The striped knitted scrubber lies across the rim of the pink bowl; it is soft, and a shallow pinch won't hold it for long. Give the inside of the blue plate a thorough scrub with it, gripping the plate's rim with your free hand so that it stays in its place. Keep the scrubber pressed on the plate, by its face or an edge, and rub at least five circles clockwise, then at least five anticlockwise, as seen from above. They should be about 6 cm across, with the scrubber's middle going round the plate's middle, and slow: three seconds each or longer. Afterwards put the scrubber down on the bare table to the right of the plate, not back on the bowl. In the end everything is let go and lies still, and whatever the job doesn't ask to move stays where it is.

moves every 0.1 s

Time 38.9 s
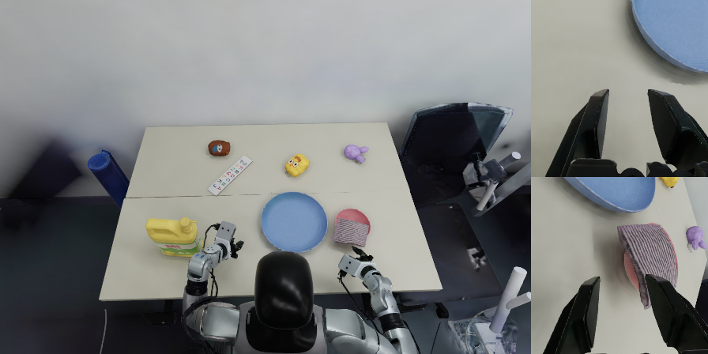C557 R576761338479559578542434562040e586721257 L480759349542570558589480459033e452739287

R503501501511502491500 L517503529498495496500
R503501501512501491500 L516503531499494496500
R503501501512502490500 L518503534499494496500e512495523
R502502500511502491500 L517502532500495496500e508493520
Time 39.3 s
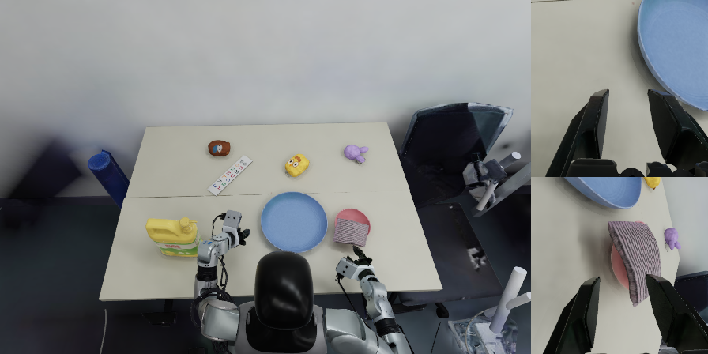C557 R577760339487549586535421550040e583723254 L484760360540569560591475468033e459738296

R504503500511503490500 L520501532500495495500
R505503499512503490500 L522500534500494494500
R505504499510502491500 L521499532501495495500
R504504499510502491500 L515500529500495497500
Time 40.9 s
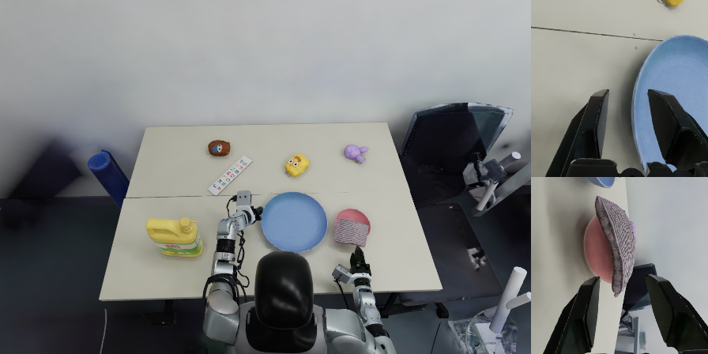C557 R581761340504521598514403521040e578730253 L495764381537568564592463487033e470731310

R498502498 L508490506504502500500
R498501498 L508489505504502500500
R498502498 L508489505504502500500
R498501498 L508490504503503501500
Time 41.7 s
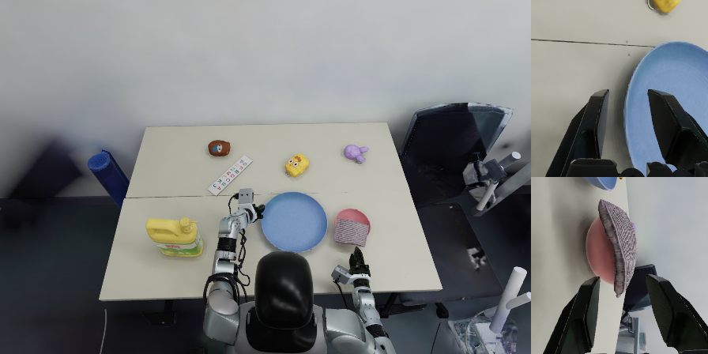C557 R580761340503521598514403521040e578730253 L497762383538566565592463484033e471730311

hold
hold
hold
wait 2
R498502506500507499500 L500502500
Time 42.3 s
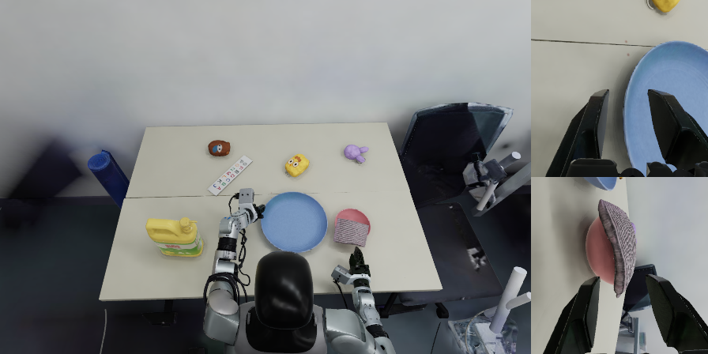C557 R580761340504521598514403521040e577730254 L497762383538566565592463484033e471730311

R495503511500513499500 L500505499
R496503517500512499500 L500508498
R500501518499508499500 L500512497
R504501518499504499500 L501513497
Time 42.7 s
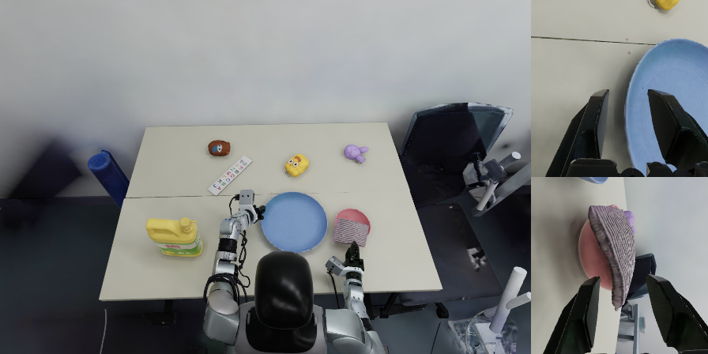C557 R579762346516521597517403518040e573736257 L497764383538565566592463484033e471731310

R505502516 L501513497
R505498513 L502514497
R503494509 L502514497
R504491508 L503514498
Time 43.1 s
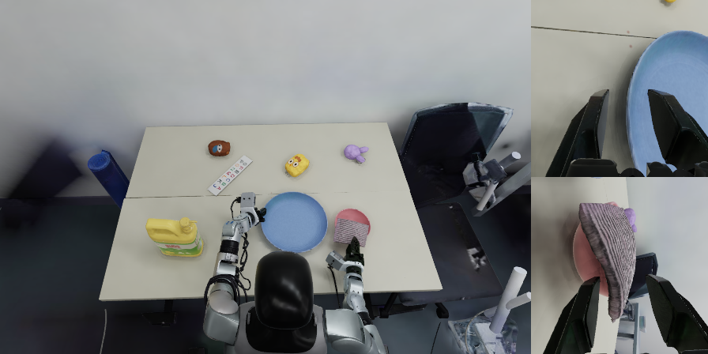C557 R580761349517522596516403520040e573737261 L499767382538565566592463484033e472732310

R504487508 L503514498
R503489511 L503514498
R503492511 L502512498
R503495511 L501511497
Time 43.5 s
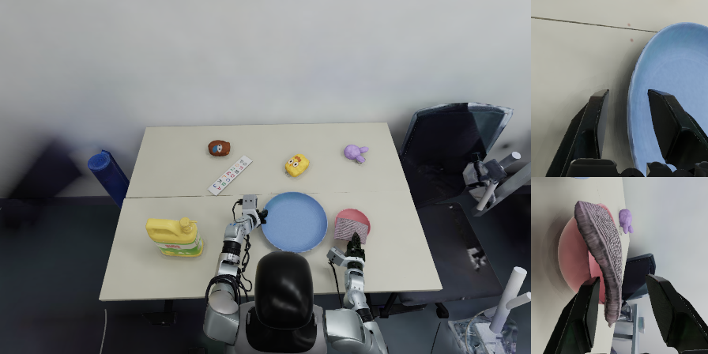C557 R580759352517522596517403519040e574736263 L500771382538565566592463484033e473732309

R504499507 L500508498
R504499507 L501508498
R504498508 L501508498
R504497510 L502507498
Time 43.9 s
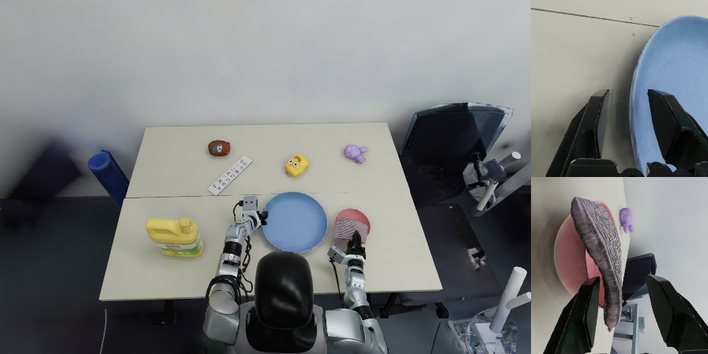C557 R581759354517522596517403519040e574737265 L500773382538566566592463484033e473732309

R503497507500500500460 L501506498500500500467
R503498504500500500460 L500504498500500500467
R502497503501500499474 L500504498500500500481
R502496503501500499488 L499504498
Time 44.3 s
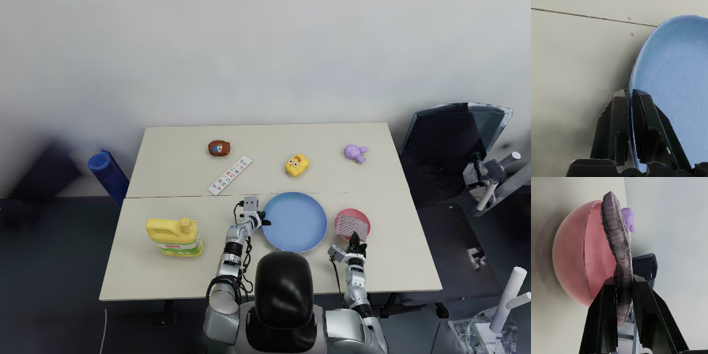C557 R582759355517523596517403520011e574737266 L501773382538565566591463484004e474732309

R502496503501500499489 L499504498
R501496503501500500490 L499504498
R501497502 L499504498
R501498501 L499504498
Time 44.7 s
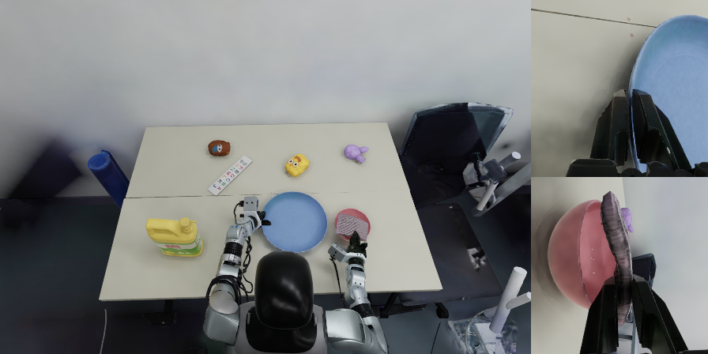C557 R582759355517522596517403519010e574737266 L501773382538564566591463483004e474733309

L499504498
L499503498
L499503498
L499503498
L499503498
L499502498
L499502498
L499502498
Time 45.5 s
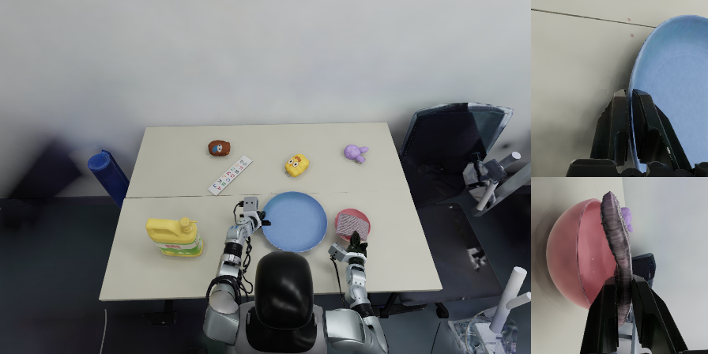C557 R582758355518522596516403519010e575736266 L501773382538564567591463483004e474733309

L500503498
L500502498
L499502499
L499502499
L500502499
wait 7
R500495500500499500490
R499490500499498499490
R496482501499497499490
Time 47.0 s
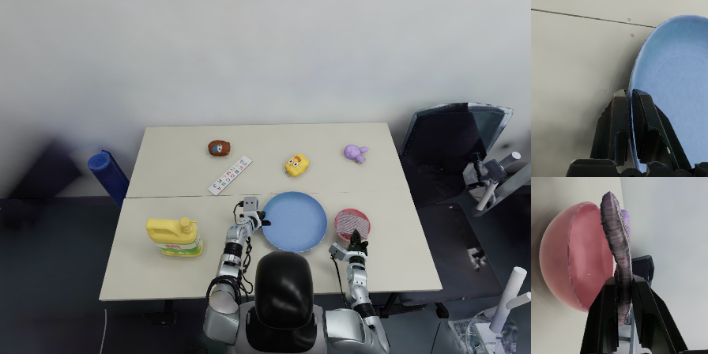C557 R582756356516522596515403520010e576736266 L501773382538564567591463483004e474733309

R495479500497496499490
R486481503496493499490
R477486506494490498490
R467494510492487497490
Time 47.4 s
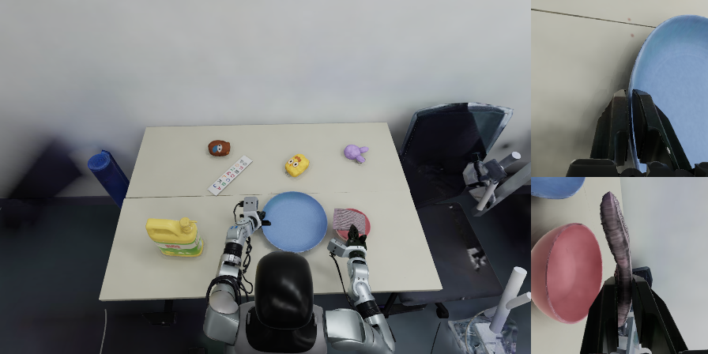C557 R578750357509525596512404524010e578733267 L501773382538564567591463483004e474733309

R461499512491485496490
R468502509492488497490
R467504509492487497488
R465504510492486496487
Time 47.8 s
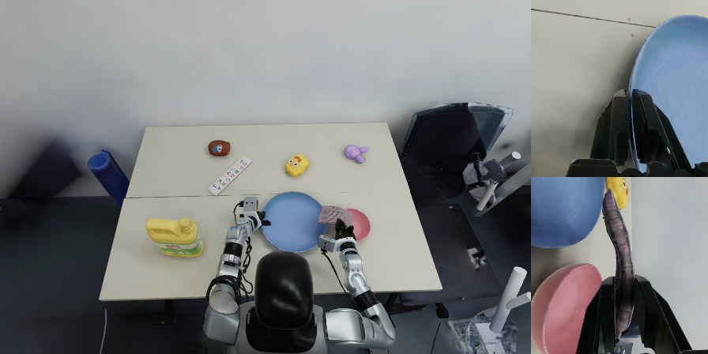C557 R564748363492535593504406535013e580732275 L501773382538564567591463483004e474733309

R469503509493487496487
R470509508491487496490
R467511509491486496490
R471510509492488497488
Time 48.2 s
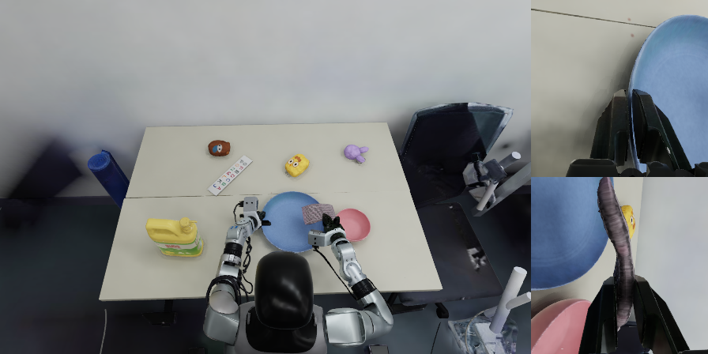C557 R552748367478542588492409542011e579731283 L501773382538564567591463483004e474733309

R471515508491488497489
R467518509490487497489
R470517508492488497490
R473519506492489497490
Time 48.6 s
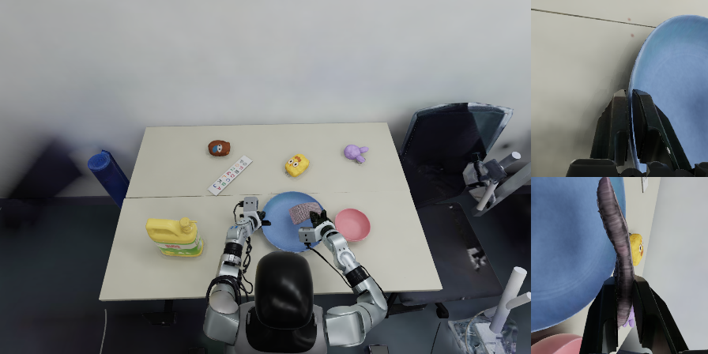C557 R542752371467551580482414547010e576729291 L501773382538564567591463483004e474733309

R475517506492489498490
R475514507493489498490
R480513505494491498490
R483512504495493499490
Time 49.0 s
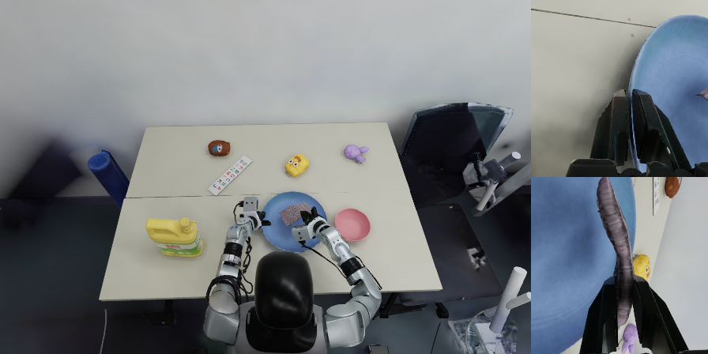C557 R535756373459557572474418551010e573728297 L501773382538564567591463483004e474733309

R486509504496495499490
R488506504497496500490
R490504503497497500490
R490503503497497500490
